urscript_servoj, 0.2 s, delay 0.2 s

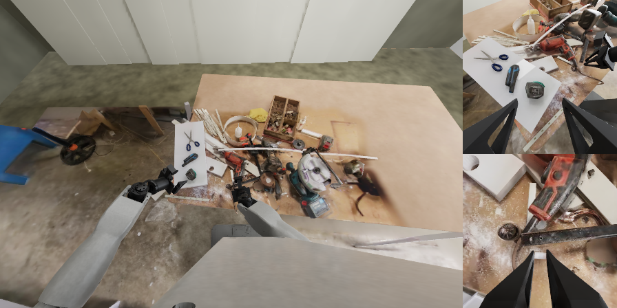R joints 7 -15 46 87 -39 -32 -37, 367 18 37, 49 11 -86, 22 -98 0, 21. L joints -30 44 0 -105 14 16 34, 399 325 212, 52 -52 -67, -73 -68 -4, 76. Torso joints -30. Base. Camera 163 58 949, 44 1 -90, 0 -100 -1
servoj([0.1222, -0.2641, 0.7946, 1.5183, -0.6751, -0.5575, -0.6474]) # right
rq_move(196) # right
servoj([-0.5254, 0.7740, 0.0073, -1.8412, 0.2403, 0.2752, 0.5974]) # left
rq_move(39) # left
set_torso([-0.030])
set_base([0.000, 0.000, 0.0000])

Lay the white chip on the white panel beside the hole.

servoj([0.1441, -0.2794, 0.7834, 1.5919, -0.6859, -0.5956, -0.6750]) # right
rq_move(255) # right
rq_move(37) # left
set_base([0.000, 0.000, -0.0005])
